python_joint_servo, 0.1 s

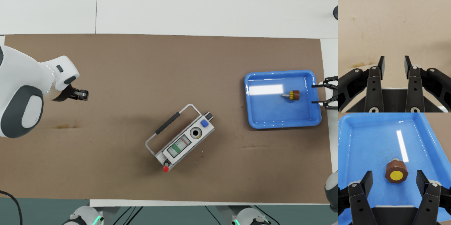R joints -17 46 -31 -74 61 77 -136, 612 -629 86, 7 79 -61, 100 -9 -1, 67. L joints -13 1 -3 -106 0 109 -1, 566 319 221, 1 0 -100, -15 -99 0, 37. Camera 440 -9 867, 11 1 -99, 1 -100 0
right.servo_j([-0.289, 0.806, -0.547, -1.289, 1.065, 1.339, -2.382])
right.gripper.move(0.067)
left.servo_j([-0.224, 0.018, -0.049, -1.855, 0.003, 1.902, -0.024])
left.gripper.move(0.037)

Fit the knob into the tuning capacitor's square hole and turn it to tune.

right.servo_j([-0.325, 0.882, -0.521, -1.184, 1.060, 1.297, -2.405])
right.gripper.move(0.068)
left.servo_j([-0.225, 0.002, -0.049, -1.869, 0.003, 1.900, -0.028])
